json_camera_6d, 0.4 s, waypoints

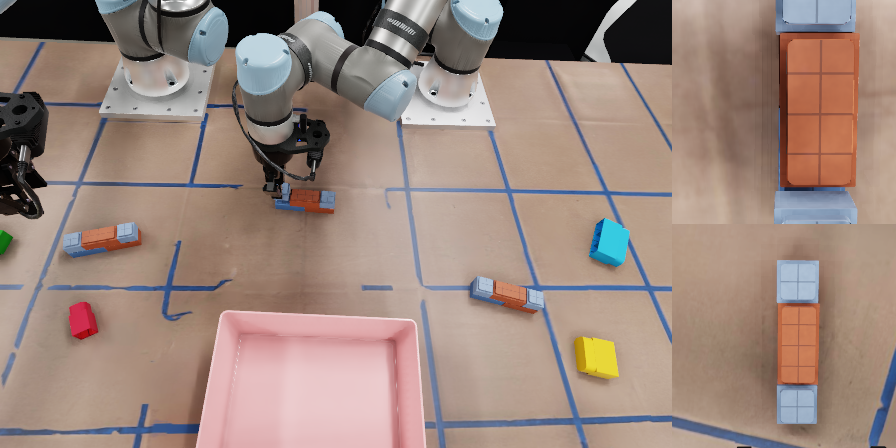R -478 -42 605, -6 49 87, 26 85 -46, 50. L -121 -75 794, -6 50 86, -6 86 -50, 31. Camera 714, 6 -49 -87
{"right": {"position": [-0.478, -0.042, 0.605], "rotation": [0.964, -0.196, 0.181, 0.259, 0.849, -0.461], "gripper": 0.050}, "left": {"position": [-0.121, -0.075, 0.794], "rotation": [0.996, 0.086, 0.025, -0.062, 0.862, -0.502], "gripper": 0.031}}

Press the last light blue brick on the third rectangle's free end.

{"right": {"position": [-0.478, -0.042, 0.605], "rotation": [0.964, -0.194, 0.180, 0.257, 0.849, -0.462], "gripper": 0.050}, "left": {"position": [-0.119, -0.070, 0.800], "rotation": [0.996, 0.084, 0.023, -0.062, 0.864, -0.499], "gripper": 0.000}}
